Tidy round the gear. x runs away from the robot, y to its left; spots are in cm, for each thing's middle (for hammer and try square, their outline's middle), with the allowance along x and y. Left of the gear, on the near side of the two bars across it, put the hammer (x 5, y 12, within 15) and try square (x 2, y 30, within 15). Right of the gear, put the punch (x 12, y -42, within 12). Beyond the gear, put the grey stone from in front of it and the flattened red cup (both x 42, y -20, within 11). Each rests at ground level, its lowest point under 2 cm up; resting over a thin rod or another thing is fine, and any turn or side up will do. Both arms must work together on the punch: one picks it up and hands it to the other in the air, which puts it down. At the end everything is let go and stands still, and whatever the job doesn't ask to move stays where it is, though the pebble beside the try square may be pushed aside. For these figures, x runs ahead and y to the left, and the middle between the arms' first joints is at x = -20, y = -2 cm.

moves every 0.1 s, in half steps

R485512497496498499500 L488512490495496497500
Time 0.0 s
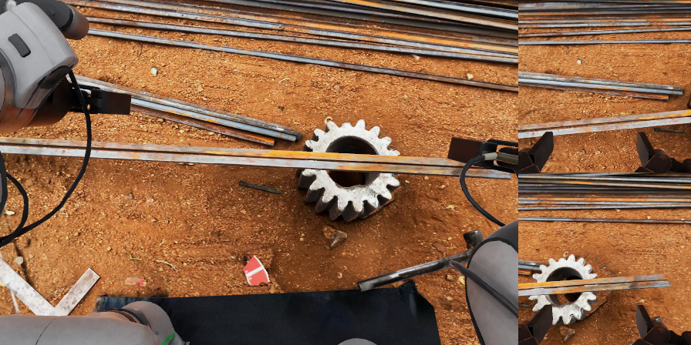C571 R581617298507587549599500485089e546574150 L442621320508588547598501483089e437572169

R473526495493496497500 L476524480491492493500
R445550489485490495500 L454548459483482487500
R424566483481486493500 L437566444477476484500
R397588477475484494493 L420586425472466479492
R382600474470482493493 L408596413468460477492
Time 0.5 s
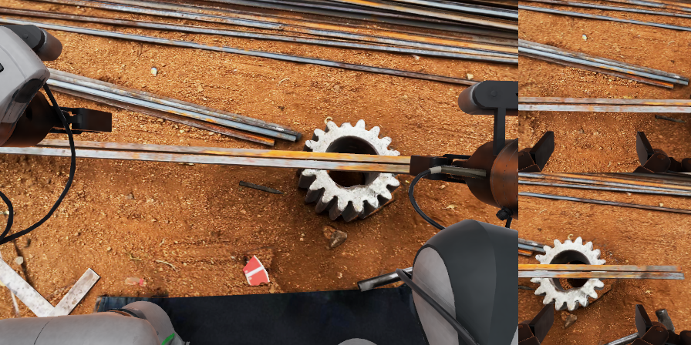C571 R571628296508591540600494493085e547573150 L433632312511593536599490495085e441572169

R371610470469480495491 L402604401463456476490
R369614468467478496500 L399608398462454478500
R368616464467478496494 L399610396460454483493
R369616460467478496500 L401610396461454485500
R370616456469478497494 L402610393459454487493
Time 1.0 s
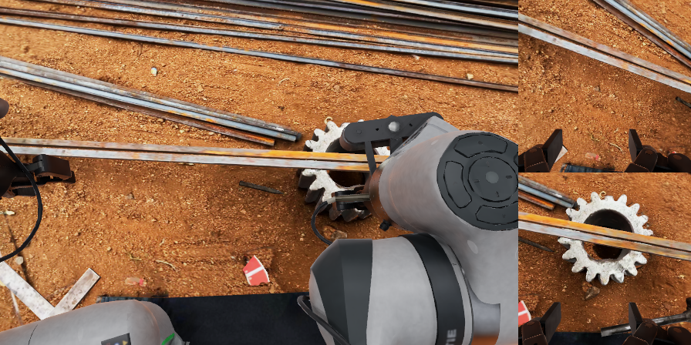C571 R547650289508597522599489511075e554567156 L414653294517597518594479526074e451569173

R370616454471478499500 L403610389459454487500
R372618451474478501493 L407610384459452489492
R373618447476478500500 L408610382460452491500
R374620443478480502494 L409612384461454495494
R376620439478480502500 L409614384463454498500
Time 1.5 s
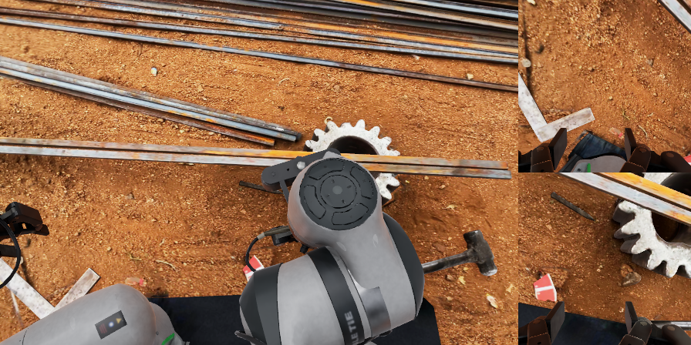C571 R524672279507599508595491529066e558555172 L397673272521598501581483556064e454557189

R379624438480480503494 L413618385464456500494
R383626437480480503500 L417622385464458500500
R399626443482484503500 L429622395467462500494
R410624449482488503500 L437620405470468501500
R430614461486492502500 L448608426476476502500
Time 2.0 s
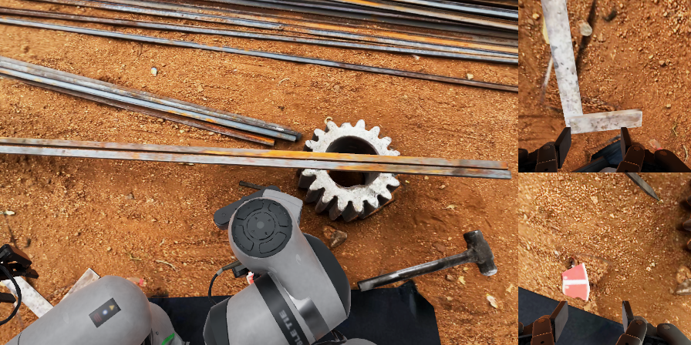C571 R507694268506600500590495542062e551546197 L386694253523597490564493576057e442547211

R441602474489496504500 L457598441478484502500
R457582485490500504500 L468580459484490503500
R469566495494502503500 L477564476488494502500
R478540504 L484540491494496501500
R483522507 L488520500
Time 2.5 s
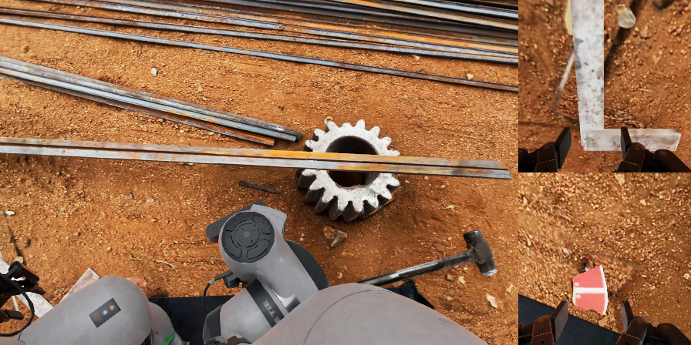C571 R503707265504600496590498544062e542545218 L383707246523596483559500580057e427545228

R485506509 L487506504
R487500508 L487498506
R490496510 L489496508
R492496510 L492496510
R493496509 L493498509
R493496509 L493498509
R493496509 L493498509
R493496509 L493498509
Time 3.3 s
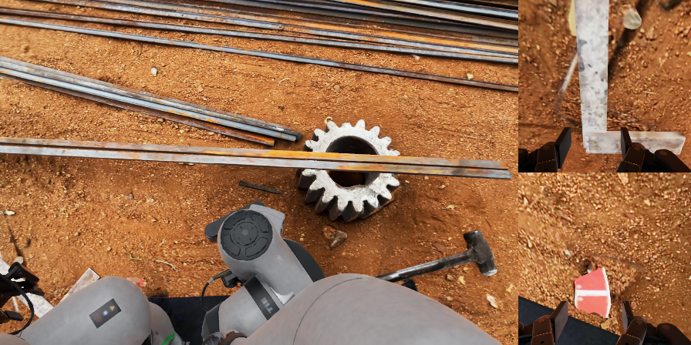C571 R502708265504600495590499544062e541546220 L382708246523596483559500581057e425545230

R493496509 L493498509
R493498507 L493498507
R497498505 L495498505
L496498503
hold
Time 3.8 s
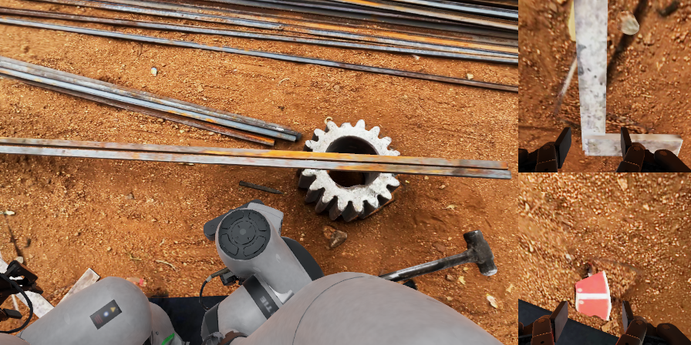C571 R501708266504600496590498543062e541546221 L381708247523596483559500581057e425545230

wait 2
R498506498
R497512496
R499514496
R499518494
R499520494
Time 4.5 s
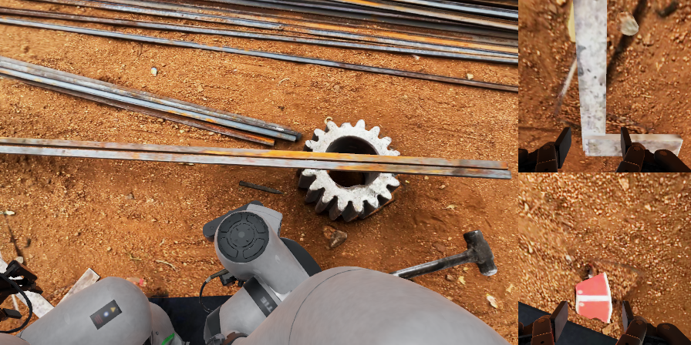C571 R501709266504600497590498543062e540546223 L381707247523596484559500580057e425545230

R499518494
R499520494496500501500
R499520494
R497518496
R498520498
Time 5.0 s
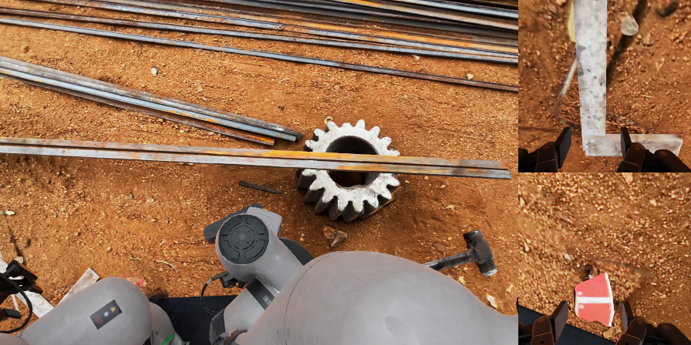C571 R501712265504600496590498544062e539547227 L381707247523596484559500580057e425545230

R498520498
R500518500
R502520500
R502522500496502501500
R502518500
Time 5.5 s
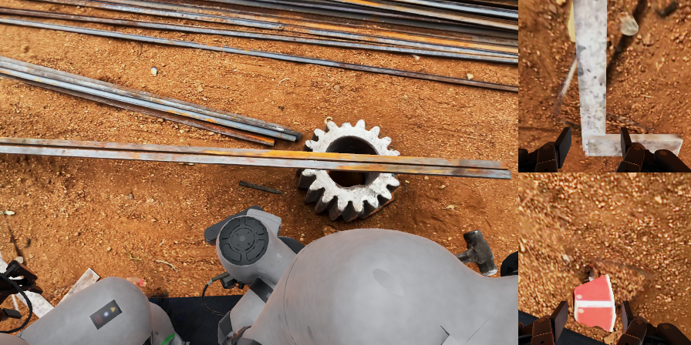C571 R501714264504600496590499543062e538548232 L381707247523596484559500580057e425545230

R500516500
R498514502
R500514502
R500514500498500500500
R500514498
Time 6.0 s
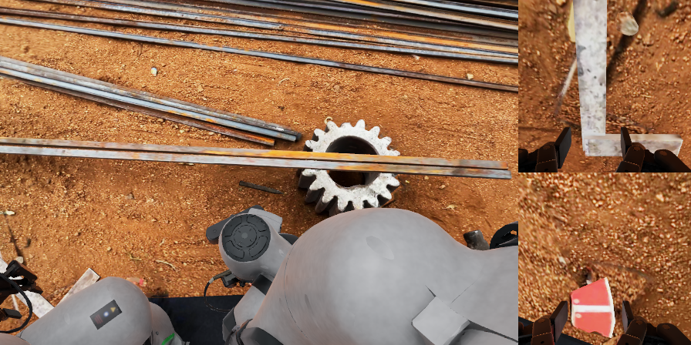C571 R501717265503600495590499543062e537549236 L381707247523596484559500580057e425545230

R498514498
R498514498498500500500
R498514498
R498514498
R500500500
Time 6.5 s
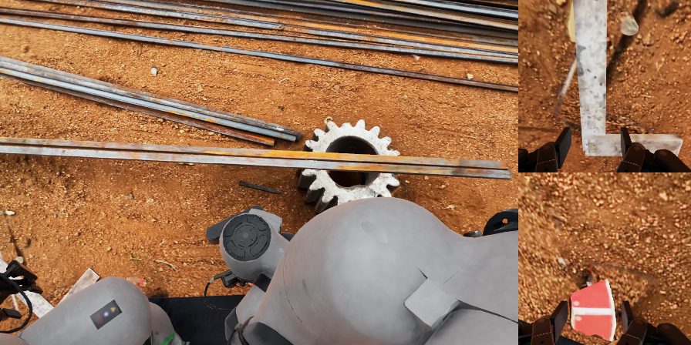C571 R501718265503600494590500543062e537550238 L381707247523596484559500580057e425545230

hold
R502490502
R502490502
R505492503
R509488503
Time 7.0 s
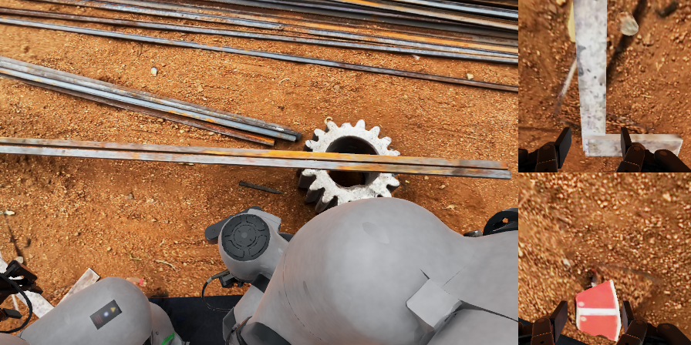C571 R499717264502600494591501542062e537550238 L381707247523596484559500580057e425545230

R511484502
R511484502499496496460
R513486502501496496460
R514488502501496496460
R514490500499496496460
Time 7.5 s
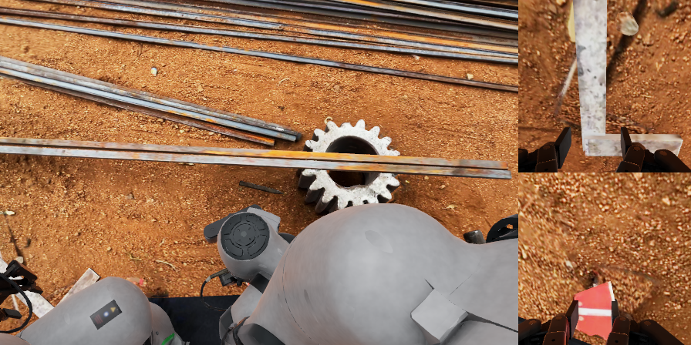C571 R499716265501600494591501542037e537550237 L381707247523596484559500580057e425545230

R516492497499496496462
R516492497499496496463
R516492499499496496464
R516492499499496496465
R516492499499496496490
R516492499499496496490
R516492499499496496490
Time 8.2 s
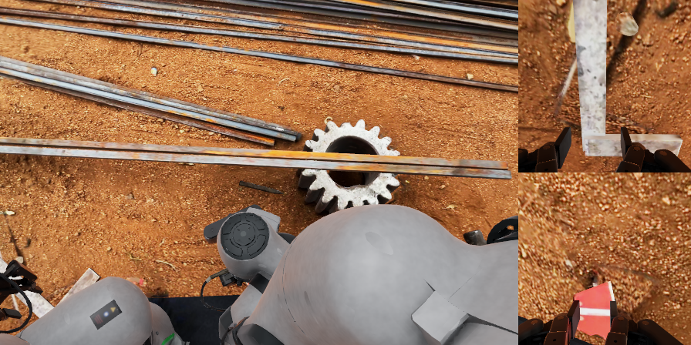C571 R499716265502600494591501542035e538549236 L381707247523596484559500580057e425545230

R514492500
R510486498501498496490
R508478497
R506466497505498495490
R506456499507498495490
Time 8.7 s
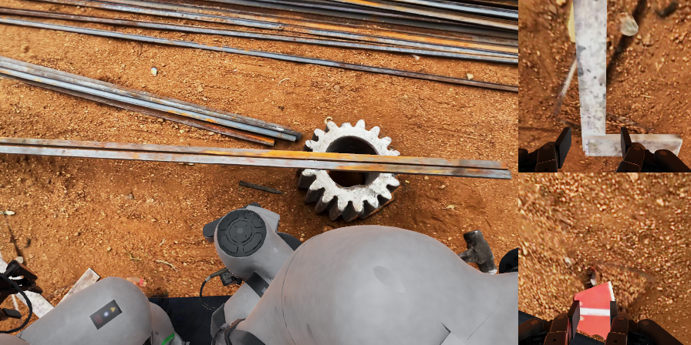C571 R500713265504600494590499543035e538548231 L381707247523596484559500580057e425545230

R509448503509498494490
R509442503511498494490
R509444503511498494490
R508448501511498496490
R508456499510498496490
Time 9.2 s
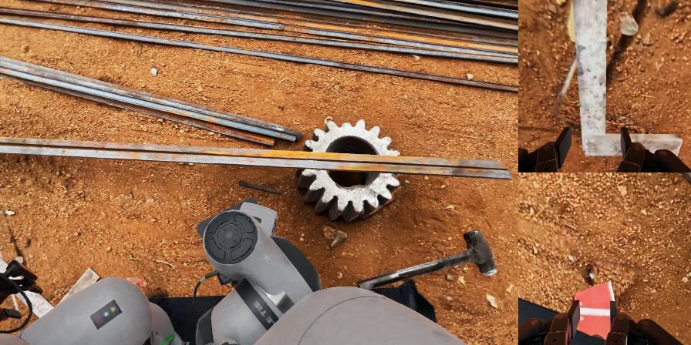C571 R500704266507600499590494543035e541545216 L381707247523596484559500580057e425545230

R508464497508500497490
R506478497
R503488495
R503496493
R501500492
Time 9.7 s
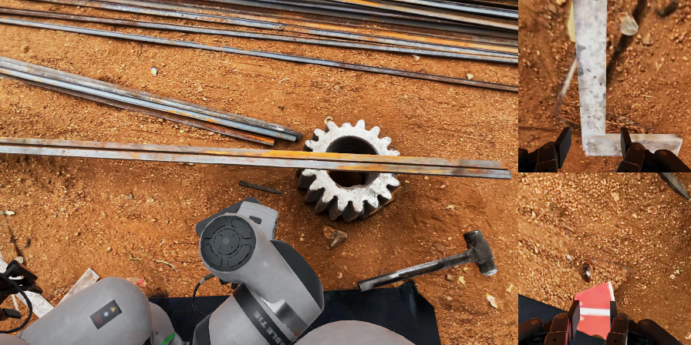C571 R501700267509600502590491543035e544545208 L381707247523596484559500580057e425545230

R499502492
R499502492
R499502492
R499502492
R497502492
R497502492
R497502494
R499502494
R499502496
R499502496
R497500496
R497500496
R497500496
R497500496
R497500496
hold
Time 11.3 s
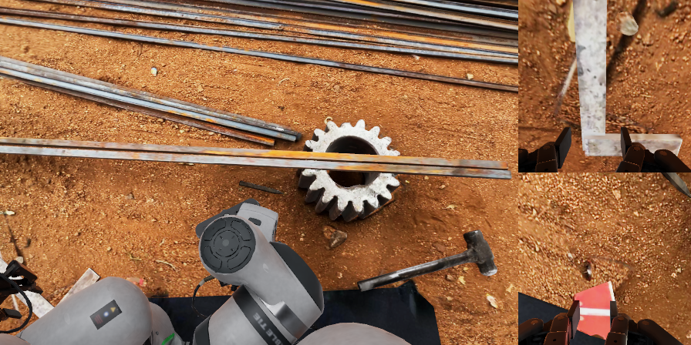C571 R501700266509600501590491543035e544545208 L381707247523596484559500580057e425545230

hold
hold
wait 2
L498506500
L494510501
L492512501
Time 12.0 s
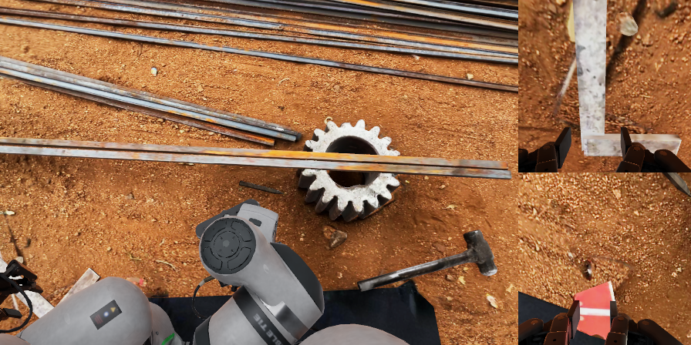C571 R501700266509600501590492543035e544545208 L382707247523596484559499581057e425545230

L488516500498504500500
L486522498
L483524497
L479526496
L477530496497504505500
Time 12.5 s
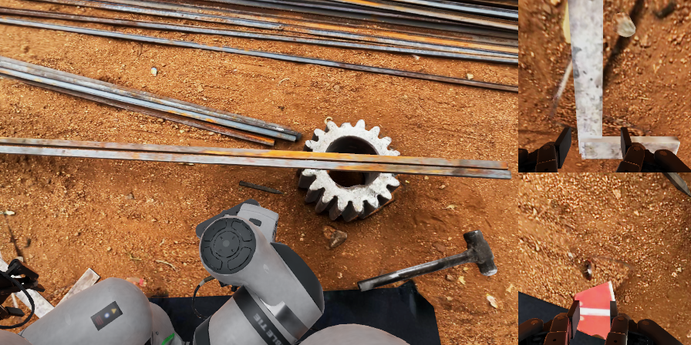C571 R501700266509600501590492543035e544545208 L382709248524596485559498581057e424546232

L479528496497504505500
L481530495496504503500
L483530495
L481528495496504503500
L483530495497504505500
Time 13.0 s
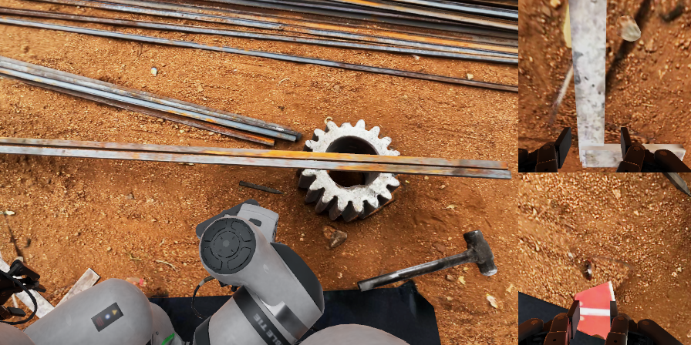C571 R501700266509600501590492543035e544545208 L381712248524596485559498581057e421546237

L485530495497504505500
L487528496496504503500
L489526496496506503500
L487526496496506503500
L487524498496506503500
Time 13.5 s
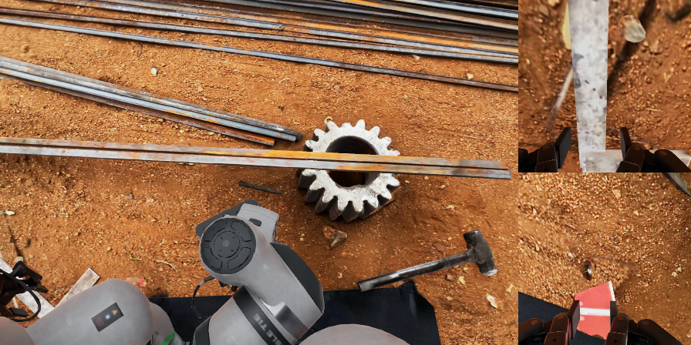C571 R501700266509600501590492543035e544545208 L381714247524596484559499581057e418547240

L487524498496504503500
L487524498497504505500
L485524497497504505500
L487526496496504503500
L487526496496504503500
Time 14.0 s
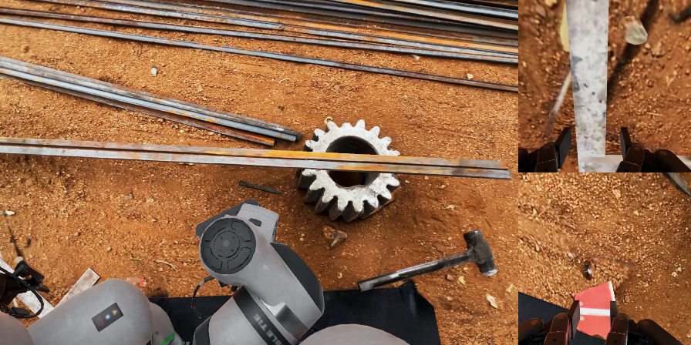C571 R501700266509600501590492543035e544545208 L381716248523596484559499581057e417548243

L487526496496504503500
L487526494496506503500
L487526494496506503500
L487526494499504504500
L487524494
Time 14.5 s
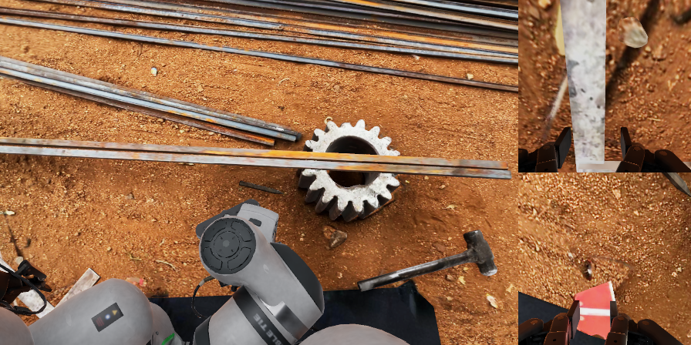C571 R501700266509600501590492543035e544545208 L380718248523596484559499581057e415549246

L500500500500500500500
hold
L500498500
hold
L500494500
L500490498498506502500
L500492498496506503460
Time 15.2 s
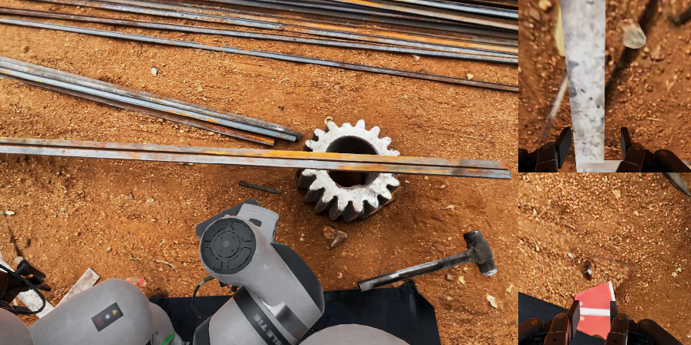C571 R501700266509600502590492543035e544545208 L380717248523596484560499580056e416549246

L502494498496504503460
L504496499498500502460
L506498497498500502460
L508500501498500500465
L509500503498500500469
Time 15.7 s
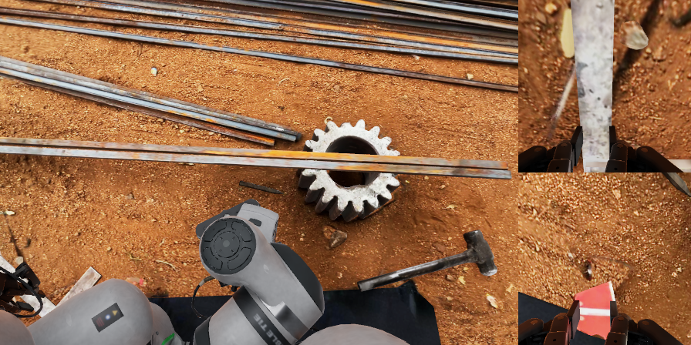C571 R501700266509600502590492543035e544545208 L379716248522596484560500580032e416549244

L509500503498500500469
L509500503498500500469
L509500503
L509500503
L509500503
L509500503
L508492501
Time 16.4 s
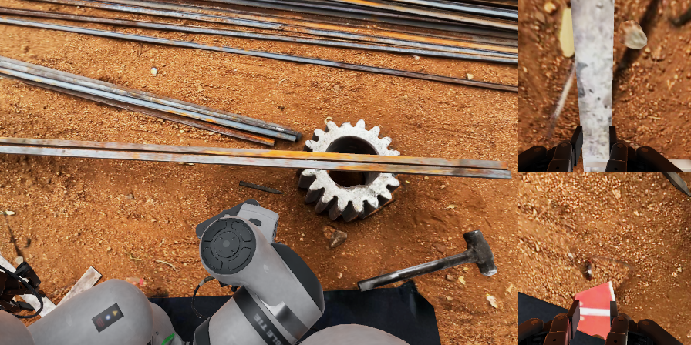C571 R501700266509600502590492543035e544545208 L380716248522596483560501580032e417548244

L504482499
L499468496
L493454495
L486446498
L484442501508498501490
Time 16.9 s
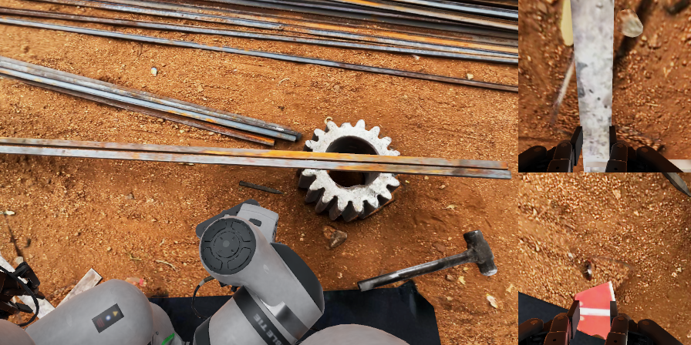C571 R501700266509600502590492543035e544545208 L381712247523595480561502579032e420547238

L484446501508498501490
L484454499508498501490
L485466497506498501490
L487478496506498501490
L487486494
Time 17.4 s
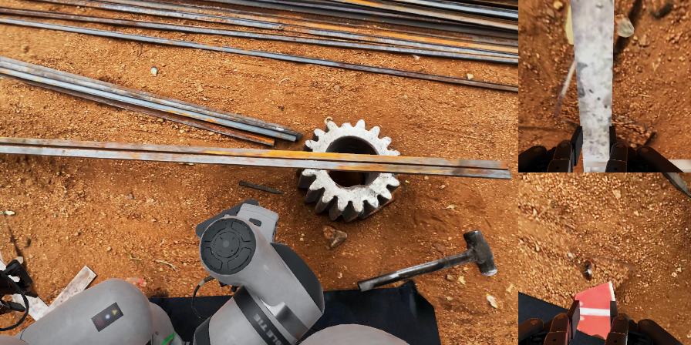C571 R501700266509600502590492543035e544545208 L381706248523596482561500579032e426545230

L486490492
L484490493
L483490493
L481490493
L481490493
R500480500 L487490506
R498458500 L494490521502496502490
R501418506 L506488548
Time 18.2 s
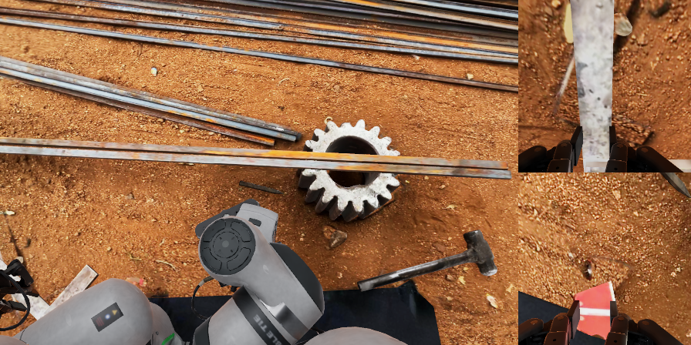C571 R501699266509600502590491543035e545545205 L382706249523596482560500580032e426545229

R502380510498498500490 L516488570502494502490
R513348540499494504490 L531488598502494502490
R524332567499488506490 L538488615502492502490
R546356600497484507490 L554488621502492502490
R564386625497480507490 L562488621504492499490
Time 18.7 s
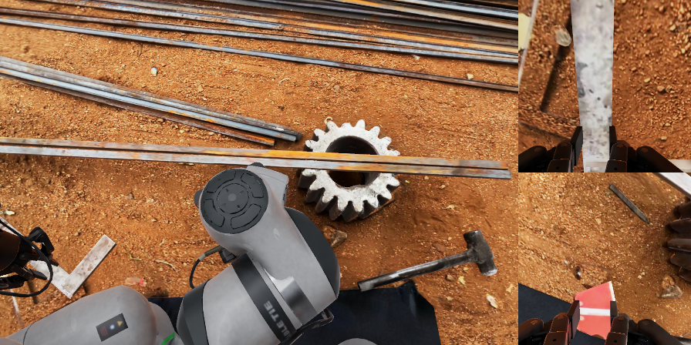C571 R505675277508600504589491546035e555547190 L391705266522596482558502581032e428545233

R580432646494478503490 L575488613504492499490
R586466657490478502490 L583490603504490499490
R585488664488478502490 L589494592504490499490
R581502671488476502490 L592496583504490501490
R578508679489476504490 L579512571504492501490
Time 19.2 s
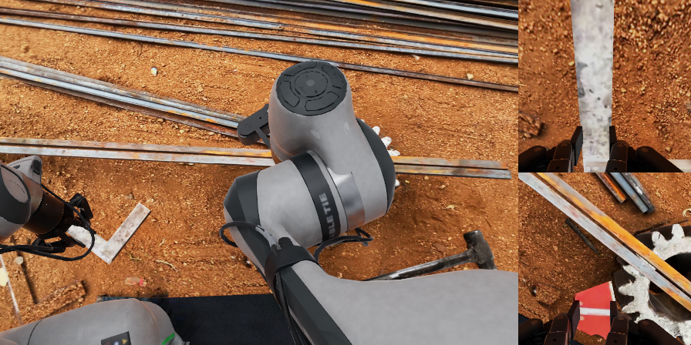C571 R522668305506600504583493555035e553545202 L409705282524595481555503583032e431545238

R577510684490474504490 L564528564506492501490
R577508685490474504490 L537544548506492501490
R579508687492474503490 L514558534505494503490
R580506689492474503490 L494558523
R582506689492474503490 L483554519
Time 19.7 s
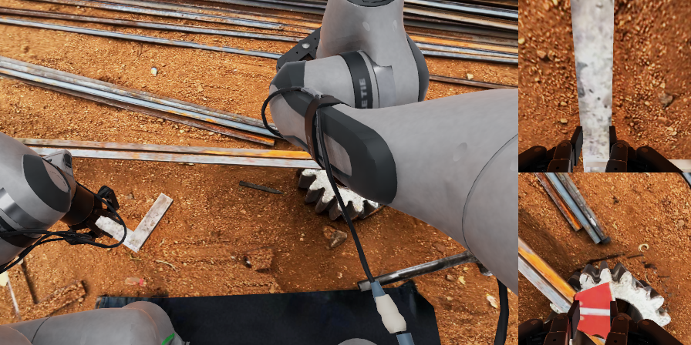C571 R537668337503600504576495565035e551547229 L420711287525595483551502586032e432546247

R583514684492476503490 L477538520
R585524682492476503490 L476524525506502501490
R577556671493476505490 L476512526506504501530
R571586660491478506490 L476508526508504501530
R551628629491482506490 L474496527505504505530
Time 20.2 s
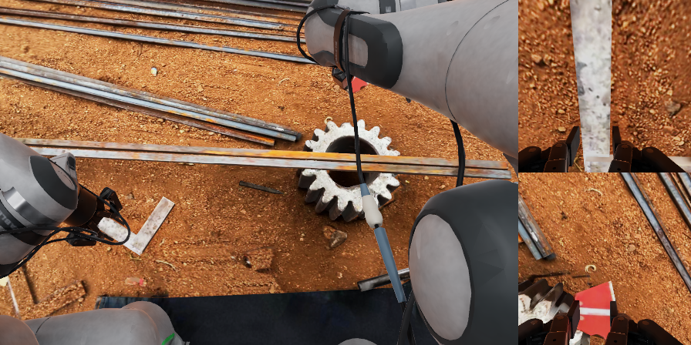C571 R553676366504600503568495573036e553557255 L419714287524595482552503586044e431547252

R536658603491484508490 L473486521501504508522
R516666570495488507490 L473476517498504513513
R507662550497492509490 L474466515496502513500
R500636535499494508490 L476450512495500515500
R499610527499494508490 L475436510493500517500
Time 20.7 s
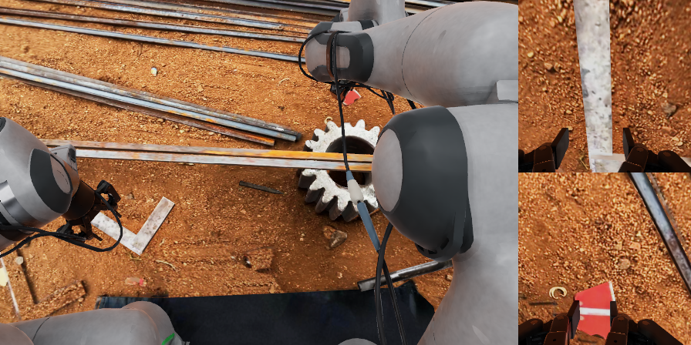C571 R556707374503600500565498576036e554573274 L416710288516596478554511583062e432546245

R500576524501496508490 L491398518494508521500
R500554522501496508490 L505364528494514523500
R500528522501496508490 L551362548504524522495
R501510520501496506490 L594372563513534516495
R501500518501496506530 L633412566517542513493
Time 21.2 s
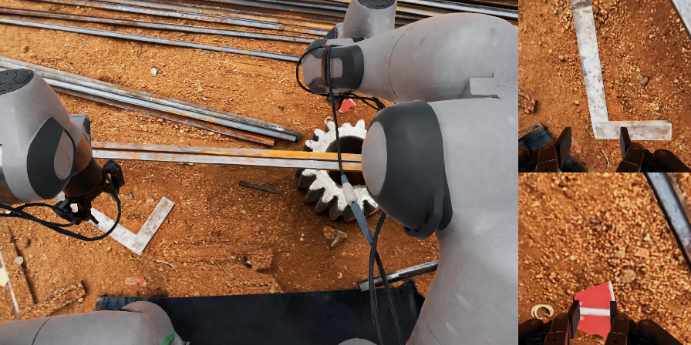C571 R556716375503600500564498576035e554579279 L424689294500597475564520575056e438544223

R501496516501496506530 L655448564516546511500
R501480516501496506530 L670480557517546507494
R501464518499496506522 L675498551515546505500
R503428516499498508512 L670504545519546505495
R501396508497496509500 L668506542521544504500
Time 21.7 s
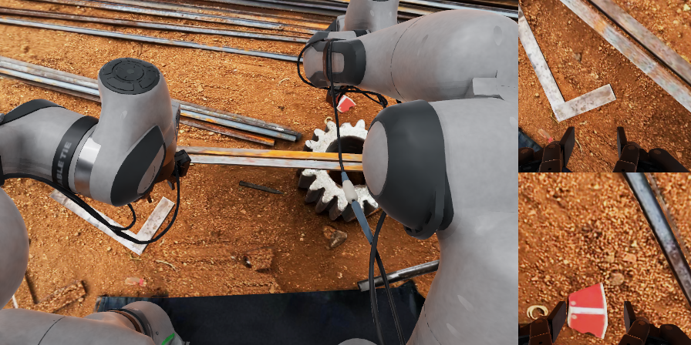C571 R557712378503600502564497577066e554578278 L454683301484598489582519554049e440545216

R501356482498492514500 L664508530523544504495
R501330457499490518500 L662510520525544504500
R500326419501484526500 L664512508530548507494
R502336384499482529500 L668512497534552508500
R500356352502478532494 L665522491536552510494
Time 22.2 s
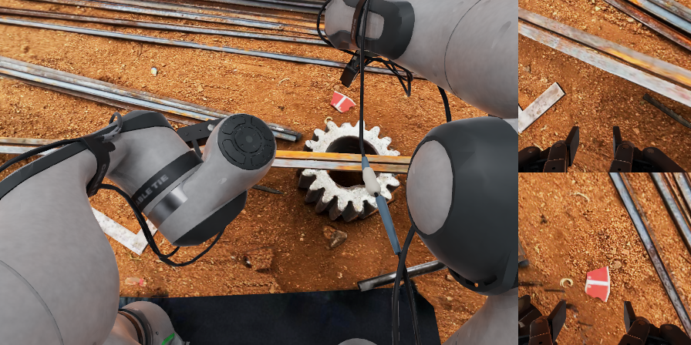C571 R558684374491600504559502581065e558564264 L481683302476596516594518530041e445545216

R499370332504476534494 L662530488536550510500
R495380318506474535493 L638544498529542505500
R493384308509472537500 L617554508520532500500
R493384306512472536500 L593562518511524494500
R491382307516472536500 L579566521506518489500
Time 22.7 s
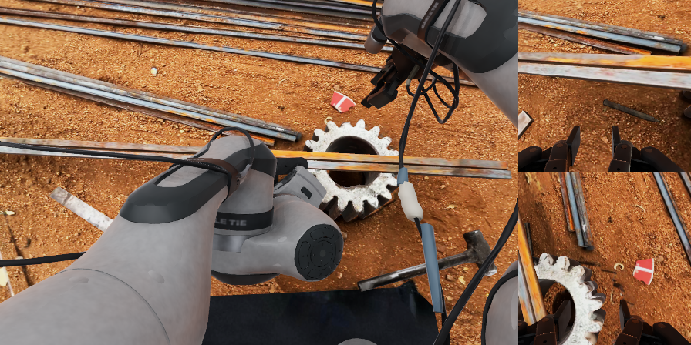C571 R559663347469595504544510589057e558549237 L497688303474585546597523511038e453546221

R489380309519474537495 L569568520501514484500
R490380313521474537495 L566568519500512478500
R488380317523476539494 L562568516497510474500
R485382322525476538500 L557566514497508472500
R479390335527478538500 L551566515497506474500
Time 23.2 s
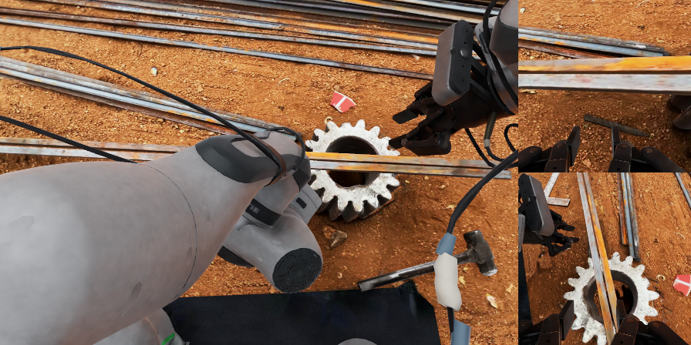C571 R560642315449586506528510595050e552545206 L501697309485581557599515504038e456546240

R473398348527480536500 L546564516499504474500
R464422374528482534500 L540562517497504474500
R455442396528482532500 L535562514496502476500
R451474440521488525500 L530550507493500481500
R453498476515492518500 L528538499489500486500
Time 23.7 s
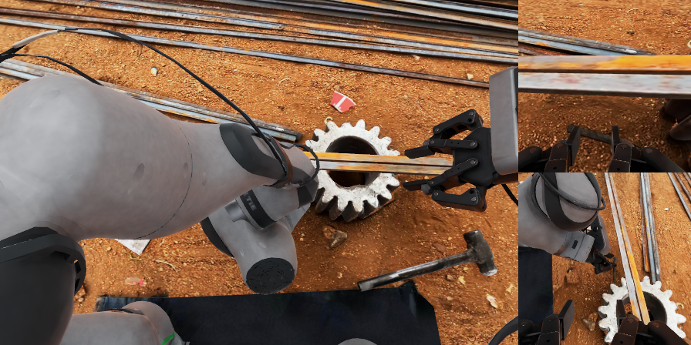C571 R557631295435575510519503598050e548549186 L502703313495578562600505501038e454549256

R463506496510494512500 L528528495488498490500
R474504503508496509500 L526520496488498492500
R481498507507496507500 L525518494491498493500
R485494509509498505500 L523518494491500493500
R487494508509498505500 L523518492489500494500
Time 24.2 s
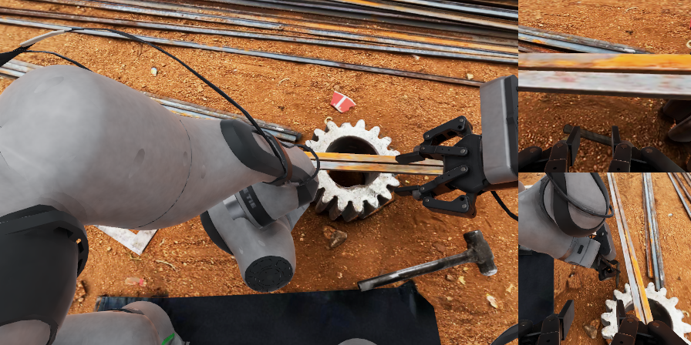C571 R554632294433573510517503598050e548549185 L503704313497578562600503502038e454550258

R487494508509498505500 L523518490489500494500
R487494508509498505500 L521518490489500496500
R487494508509498505500 L521518490489500496500
R487494508507498505500 L521518490489500496500
R491494506507498503500 L521518490489500496500
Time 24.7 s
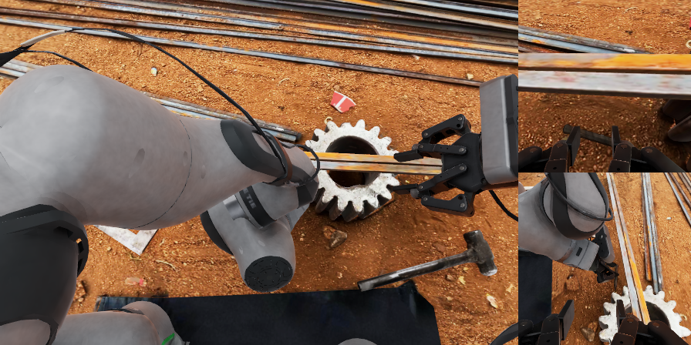C571 R553632295432572510517501599050e548549184 L503704313497578562600503501038e454550259

R492496503 L521518490489500496500
R494496503 L521516490489500496500
R496498503 L515514493491500495500
R496498503 L509510494493500497500
R496498501 L504506497
